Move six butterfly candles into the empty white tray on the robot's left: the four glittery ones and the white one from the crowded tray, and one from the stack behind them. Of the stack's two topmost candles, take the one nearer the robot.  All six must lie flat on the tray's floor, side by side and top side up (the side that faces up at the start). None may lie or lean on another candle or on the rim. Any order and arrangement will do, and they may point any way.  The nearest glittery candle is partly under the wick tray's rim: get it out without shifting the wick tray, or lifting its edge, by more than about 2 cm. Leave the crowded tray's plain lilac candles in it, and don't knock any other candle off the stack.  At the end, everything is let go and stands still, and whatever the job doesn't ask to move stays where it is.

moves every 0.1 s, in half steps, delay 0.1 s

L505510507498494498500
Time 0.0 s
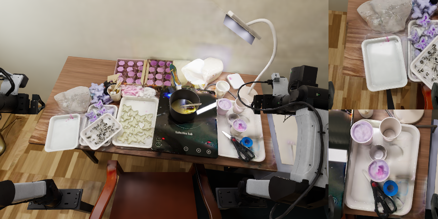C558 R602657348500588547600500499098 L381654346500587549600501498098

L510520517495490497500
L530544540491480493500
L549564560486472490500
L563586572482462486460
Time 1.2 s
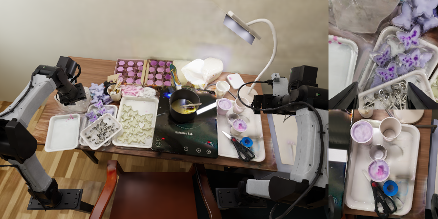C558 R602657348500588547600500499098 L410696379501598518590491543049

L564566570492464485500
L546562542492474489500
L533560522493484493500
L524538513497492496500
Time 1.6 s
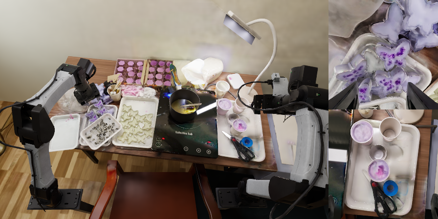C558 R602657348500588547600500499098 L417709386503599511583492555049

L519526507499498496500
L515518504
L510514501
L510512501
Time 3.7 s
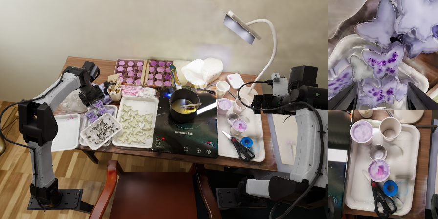C558 R602657348500588547600500499098 L420714387505599511582490556049

L508534501494498503500
L506532503494498503500
L503520506498500502500
L501516506498502500500
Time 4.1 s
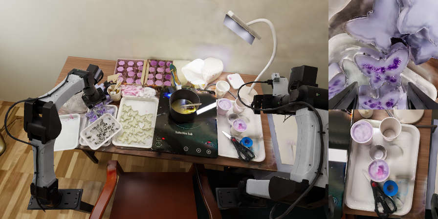C558 R602657348500588547600500499098 L421720387503600506582494557049

L501508506
L501504506
L499500506
L499498506
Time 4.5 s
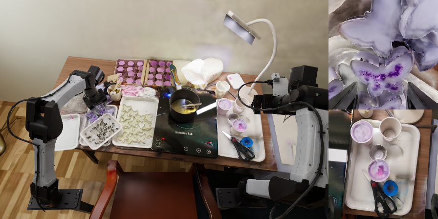C558 R602657348500588547600500499098 L421722387503600505582494557049

L499498504
L499498504
L499498504
L499498504
L499498504
L499498504
L499498504
L499498504
L499498504
L499498504
L499498504
L501496504
L501496504
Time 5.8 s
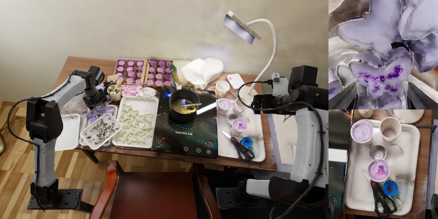C558 R602657348500588547600500499098 L421722387503600505582494556049

L499494504
L499494504
L499494504502500500474
L501494504502500500474
L501494504502500500488
L499496504502500500492
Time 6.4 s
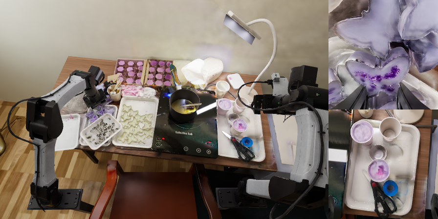C558 R602657348500588547600500499098 L421722387503600505582494556031

L499494504502500502492
L499494504502500502493
L501472504506498499490
L502448502510496497490
L504422501516496496490
L506398501522498495490
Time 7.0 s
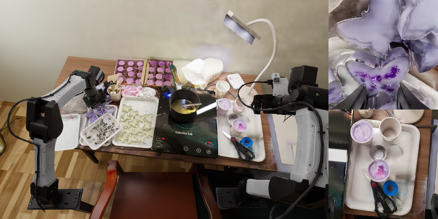C558 R602657348500588547600500499098 L421722387504600506582494556031

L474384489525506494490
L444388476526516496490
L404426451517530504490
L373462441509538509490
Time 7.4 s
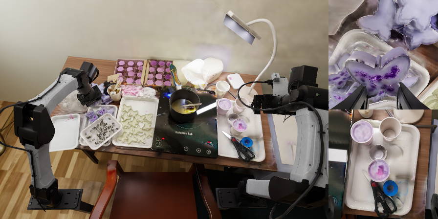C558 R602657348500588547600500499098 L415709384506599515585487551031

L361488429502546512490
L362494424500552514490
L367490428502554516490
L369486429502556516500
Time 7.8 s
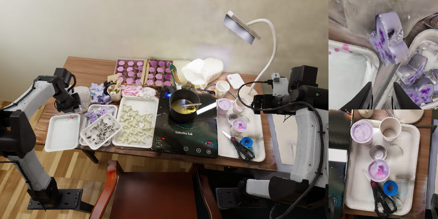C558 R602657348500588547600500499098 L392711372503599510594494534021

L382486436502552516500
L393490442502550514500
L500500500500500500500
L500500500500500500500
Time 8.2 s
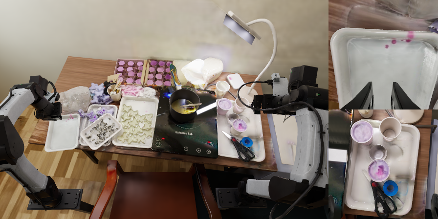C558 R602657348500588547600500499098 L376712364501600508598497518021

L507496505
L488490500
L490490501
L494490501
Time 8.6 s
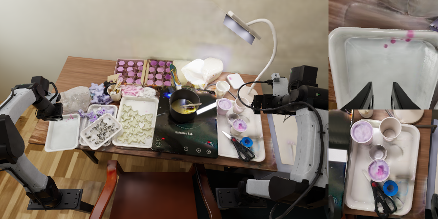C558 R602657348500588547600500499098 L378713364501600507598497518021

L494490501
L493478505512500500500
L489466508520502497500
L497466510531512492500
L508466511539520487500
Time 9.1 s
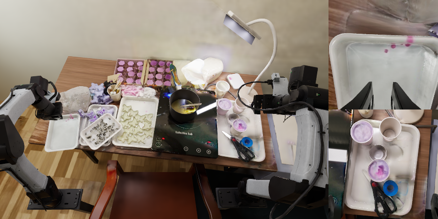C558 R602657348500588547600500499098 L377713366502599514599495516021

L522468515546532481513
L531474516549538477513
L534474515553544474507
L538474515553546472500
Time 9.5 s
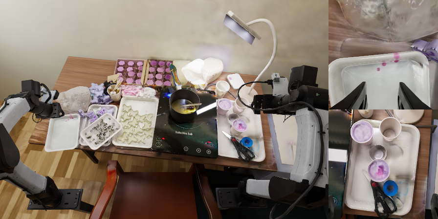C558 R602657348500588547600500499098 L379711370515591539599484499033

L542484514548546471500
L544496514544546470500
L544494510541542472500
L541492506539538472500
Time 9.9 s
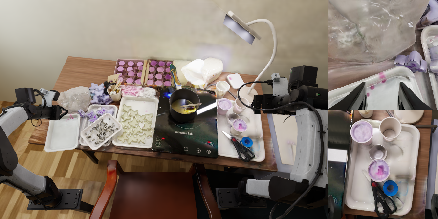C558 R602657348500588547600500499098 L382711375535576555594477474033

L541494502531532475500
L536494499523528479500
L538496497514522484500
L536498497509516489500
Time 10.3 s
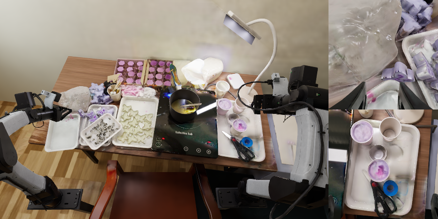C558 R602657348500588547600500499098 L387712376549564559587473458033

L527498494505510491500
L519498493501506494500
L517498492501506494500
L515498494501504496500
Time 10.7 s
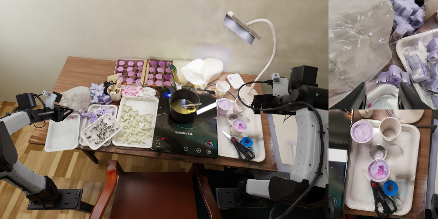C558 R602657348500588547600500499098 L388712377551562560585472456033

L513498494499504496500
L513498492
L511498492
L511498494
L511498494
L511498494
L511496494
L511496494
L509496495
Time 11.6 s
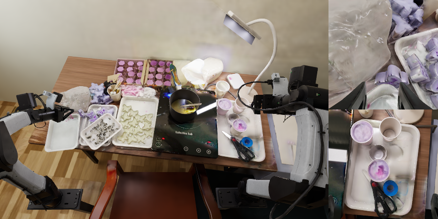C558 R602657348500588547600500499098 L389712376552562559585472455033

L509496495
L509496495
L507496495
L505496495
L505496495
L505496495
L506496497
L506496497
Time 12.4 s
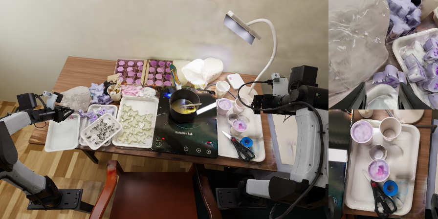C558 R602657348500588547600500499098 L389712376553562559584471455033

L504496497
L504496497
L502496498
L502496498
L502496498
L502496498
L502496498
L502496500
L502496500
L500494500
L506496501502500498500
L512496502499498496500
L519504507499500496500
L520508513
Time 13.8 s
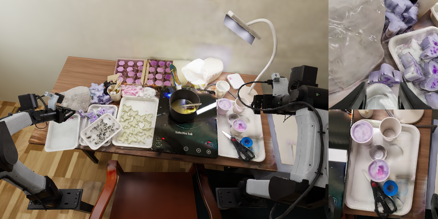C558 R602657348500588547600500499098 L391713376554561557583470454033

L518518514497500496500
L516530512493500495500
L514536512493500495500
L512532512495500495500
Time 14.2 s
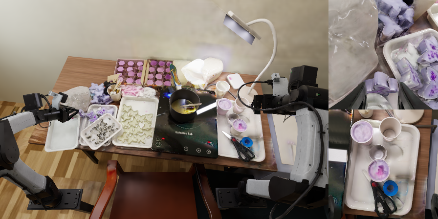C558 R602657348500588547600500499098 L395714377556560557582469452033

L510526511495498497500
L507524509495498497500
L503520508
L497520506498500498500
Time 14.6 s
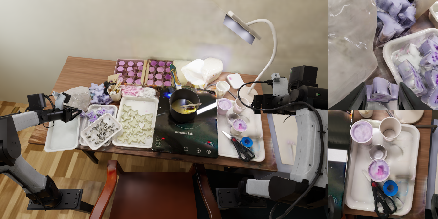C558 R602657348500588547600500499098 L397718379557560556581468451033

L495516507
L497510506
L495504507
L495504507
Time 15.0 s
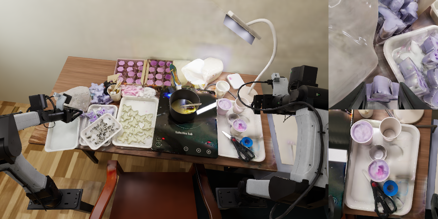C558 R602657348500588547600500499098 L397719379558560555581467451033

L495504507
L495504507
L495504507
L495504507
L495504505
L495502507
L495502505
L495502507
L495502507
L497506505
L499510504498500500500
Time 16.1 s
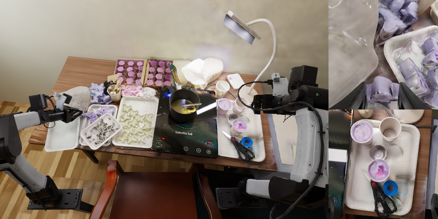C558 R602657348500588547600500499098 L397719379558560555581467451033

L499510504
L498510502
L497500505
L497496506502500502500
